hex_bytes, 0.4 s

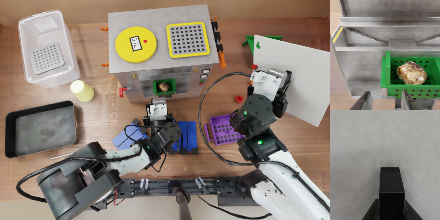R 329 495 231, 75 4 66, 59 -48 -64, 14. L -38 669 240, -11 26 96, 99 1 11, 25. Camera 783, -1 96 30, 100 1 0

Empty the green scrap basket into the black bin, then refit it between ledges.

7CC807A4C83C6C46BDFFF80A80080380A803800BEB
